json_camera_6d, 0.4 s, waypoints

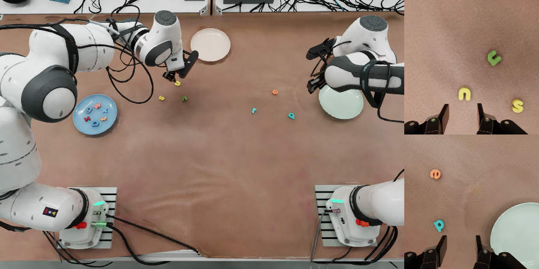R 459 -186 976, 0 32 95, 91 -40 13, 44. L -119 -266 1096, 0 31 95, -50 82 -27, 43. Camera 1027, -1 -32 -95
{"right": {"position": [0.459, -0.186, 0.976], "rotation": [-0.421, -0.860, 0.288, 0.907, -0.401, 0.129], "gripper": 0.044}, "left": {"position": [-0.119, -0.266, 1.096], "rotation": [0.867, 0.475, -0.154, -0.499, 0.824, -0.268], "gripper": 0.043}}

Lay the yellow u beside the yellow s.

{"right": {"position": [0.459, -0.186, 0.976], "rotation": [-0.421, -0.860, 0.288, 0.907, -0.401, 0.129], "gripper": 0.043}, "left": {"position": [-0.116, -0.247, 1.148], "rotation": [0.856, 0.490, -0.167, -0.517, 0.812, -0.270], "gripper": 0.043}}
